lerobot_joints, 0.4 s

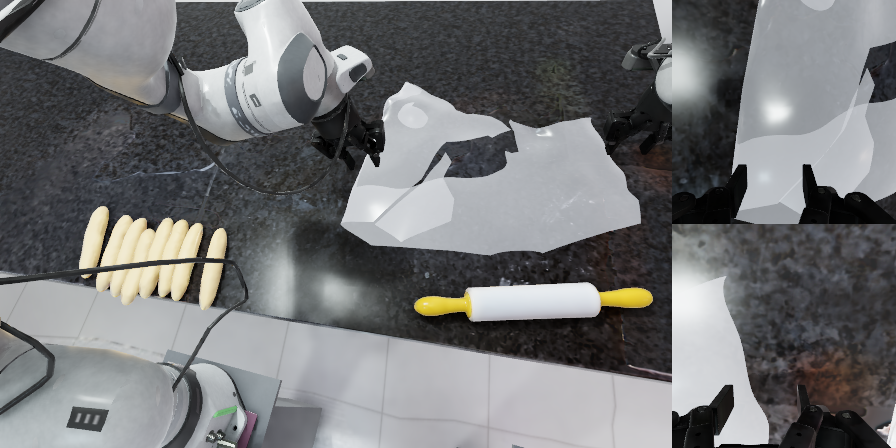R joints 137 -51 -138 -97 -43 129 9, 653 -379 29, -2 0 -100, 15 -99 0, 58. L joints 9 14 -25 -136 -26 152 3, 492 117 98, 1 -32 -95, 6 -94 32, 50. Camera 78 -15 717, 39 22 -89, 24 -96 -13
{"right_j1.pos": 137.3, "right_j2.pos": -50.7, "right_j3.pos": -137.8, "right_j4.pos": -97.4, "right_j5.pos": -42.8, "right_j6.pos": 129.0, "right_j7.pos": 8.6, "right_grip.pos": 66, "left_j1.pos": 8.9, "left_j2.pos": 13.7, "left_j3.pos": -25.3, "left_j4.pos": -136.4, "left_j5.pos": -26.1, "left_j6.pos": 151.9, "left_j7.pos": 2.9, "left_grip.pos": 56}

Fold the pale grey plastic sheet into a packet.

{"right_j1.pos": 138.5, "right_j2.pos": -52.8, "right_j3.pos": -138.5, "right_j4.pos": -95.2, "right_j5.pos": -43.8, "right_j6.pos": 130.0, "right_j7.pos": 8.9, "right_grip.pos": 65, "left_j1.pos": 9.7, "left_j2.pos": 12.2, "left_j3.pos": -26.2, "left_j4.pos": -137.0, "left_j5.pos": -29.3, "left_j6.pos": 151.9, "left_j7.pos": 3.5, "left_grip.pos": 56}
